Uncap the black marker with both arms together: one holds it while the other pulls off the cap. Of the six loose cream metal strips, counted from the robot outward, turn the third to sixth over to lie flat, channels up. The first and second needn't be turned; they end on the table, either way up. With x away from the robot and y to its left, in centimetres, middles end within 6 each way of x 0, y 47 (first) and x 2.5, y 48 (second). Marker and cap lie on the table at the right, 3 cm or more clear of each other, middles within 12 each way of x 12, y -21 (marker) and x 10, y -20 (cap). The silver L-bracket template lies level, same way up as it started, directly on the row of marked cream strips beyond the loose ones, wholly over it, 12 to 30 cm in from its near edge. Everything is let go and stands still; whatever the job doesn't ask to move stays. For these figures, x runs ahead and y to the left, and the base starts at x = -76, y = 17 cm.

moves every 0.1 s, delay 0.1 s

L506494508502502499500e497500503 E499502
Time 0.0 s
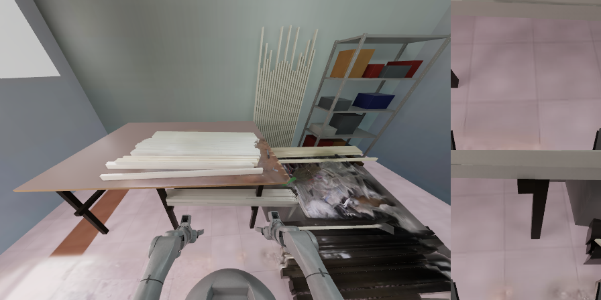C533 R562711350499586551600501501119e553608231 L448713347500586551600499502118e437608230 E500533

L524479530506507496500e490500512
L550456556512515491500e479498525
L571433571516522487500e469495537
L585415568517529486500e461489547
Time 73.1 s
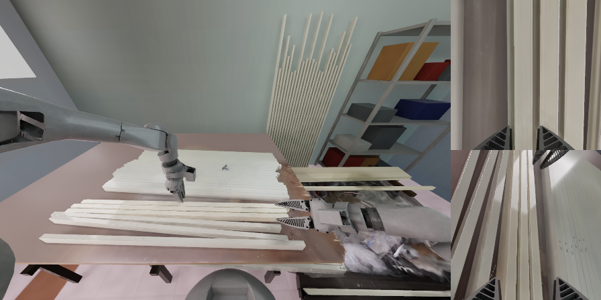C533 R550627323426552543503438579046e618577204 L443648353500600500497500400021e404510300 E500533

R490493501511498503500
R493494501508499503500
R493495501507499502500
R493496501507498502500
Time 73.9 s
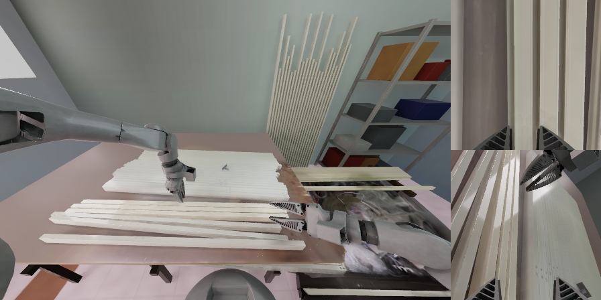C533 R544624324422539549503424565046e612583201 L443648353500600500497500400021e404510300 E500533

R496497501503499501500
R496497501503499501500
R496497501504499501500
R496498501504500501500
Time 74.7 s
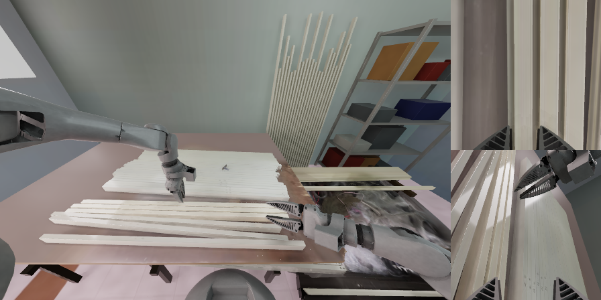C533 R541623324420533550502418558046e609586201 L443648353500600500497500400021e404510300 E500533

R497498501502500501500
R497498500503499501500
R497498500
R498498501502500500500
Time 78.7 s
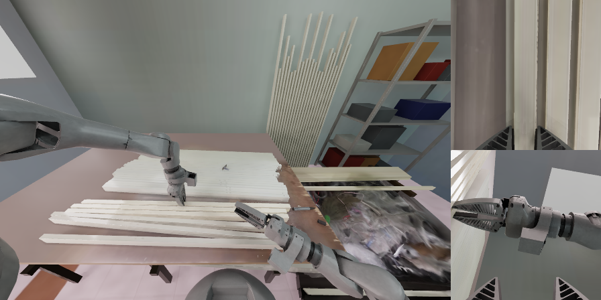C533 R508617323415490552498402478046e580604203 L443657353500600500498500400017e406515302 E500533

R487494503511500499500 L499491500
R489496503510501499500 L499491500
R489496503510501499500 L498490500
R488496502511500498500 L498488499
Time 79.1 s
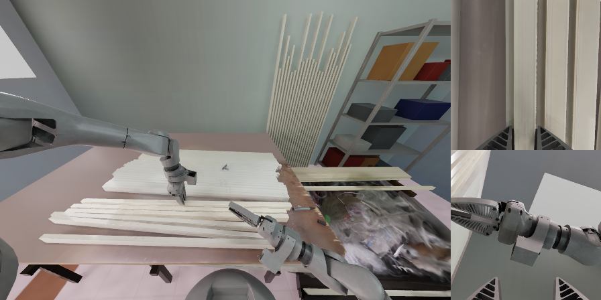C533 R503616323415485550497406466046e578605203 L443654353500600500498500400017e406513302 E500533

R488496503511500498500 L498486499
R491497503510501499500 L498489499
R492497503509501499500e506500503 L498488499
R492497502508500498500e509500504 L499486498
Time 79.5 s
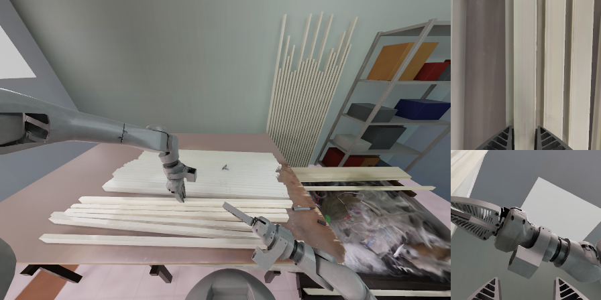C533 R497615323415479547495413452046e577606205 L444648353500600500498500400017e405510300 E500533

R494497502508500498500 L499485499
R492497501508500498500 L499485500500500499490
R492497502508500498500 L499485499
R493497502508500498500e508501507 L501485499
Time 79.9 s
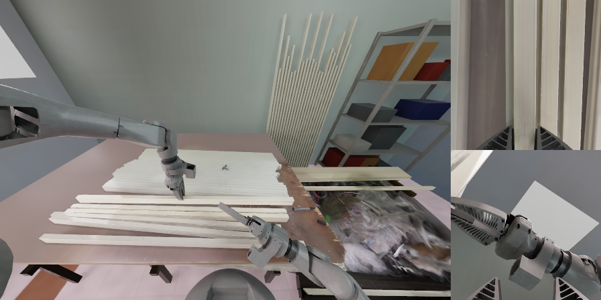C533 R493614323413476544493419442046e579606207 L444642353501600500498500400017e404507298 E500533

R493497502509500499500e511501508 L502485500500501499490
R495497503509500498500 L502485500
R494497503509500498500 L503485500501500498490
R493497502508500498500 L504485499
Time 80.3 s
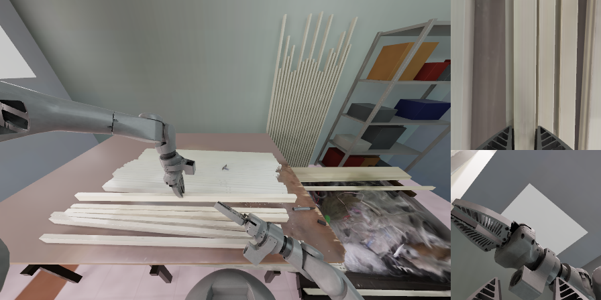C533 R490613323413474541492425434046e580607210 L445638353502600500497501400017e403505296 E500533

R493497502508500498500e509501509 L504485499500500498490
R493496502508500498500e513501511 L504484500
R496497504508500498500 L505483501500500498490
R495497504508500498500 L505484500
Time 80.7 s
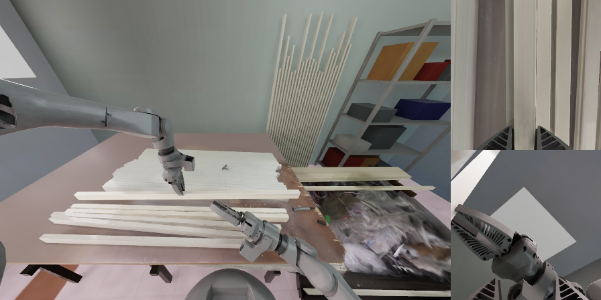C533 R487612323412471537491433426046e582608214 L446632352505600500498500400017e401502293 E500533

R494497502508500498500 L504485500501501498490
R493496502508500499500e510501513 L505484500
R493496502509499499500e513501516 L504484500500500498490
R497498505509500497500 L504484500
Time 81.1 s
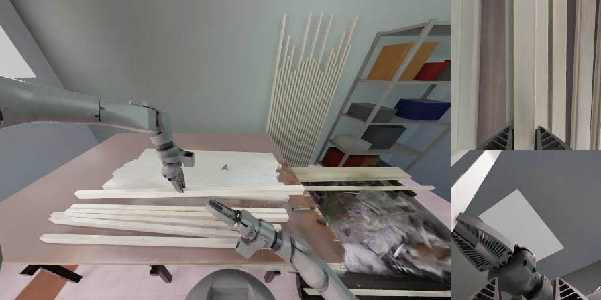C533 R483612323411469533490442419046e583609218 L448626352507600500497500400017e400500291 E500533

R495496504509500498500 L505484501500500498490
R494496502508499499500 L505484501501501498490
R494496502508499499500e510500516 L504484500501501498490
R493496502508500498500e513499517 L505484500500501498490
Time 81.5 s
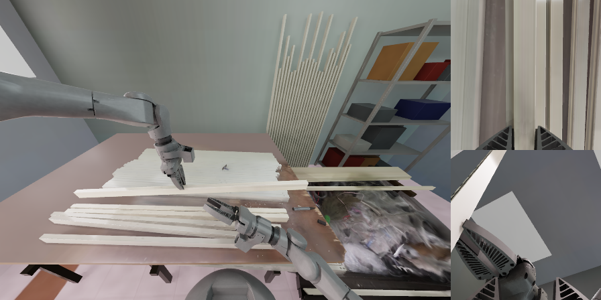C533 R480611322409468527491452413046e584610223 L449621351509600500497501400017e400498289 E500533

R497497506509500497500 L505483501500500498490
R495497504509499498500 L505484501501500498490
R494496503508499499500 L504484501501500498490e501488493
R494495503508500499500e508499517 L504484499e503487493
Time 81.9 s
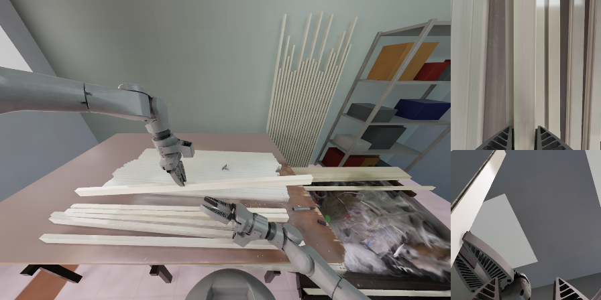C533 R478610323408468522491462408046e586610229 L451616350512599500497500400017e399496287 E500533

R494496502509500499500e512498519 L504482503501501498490
R498496507509500498500 L504483502
R496495507508500498500 L504484501500500498490
R494496503508499498500 L504484501501500498490
